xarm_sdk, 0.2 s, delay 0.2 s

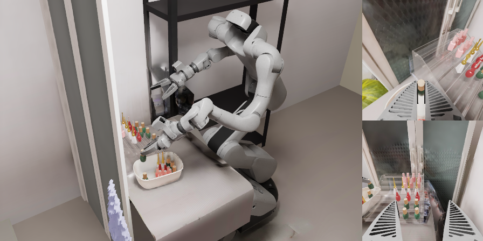R 344 -264 223, 94 -2 -35, -3 -100 -2, 119. L 629 83 163, 53 -52 -67, -69 -72 1, 16. Camera 1243 1311 1272, -46 -69 -56, -83 56 0
right.set_servo_cartesian([343.6, -263.6, 223.0, -176.4, -69.6, -5.0])
right.set_gripper_position(844)
left.set_servo_cartesian([628.7, 82.9, 162.9, 179.3, -47.6, -43.3])
left.set_gripper_position(113)

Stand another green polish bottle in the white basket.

left.set_servo_cartesian([630.6, 84.2, 153.7, 180.3, -46.7, -44.2])
left.set_gripper_position(6)
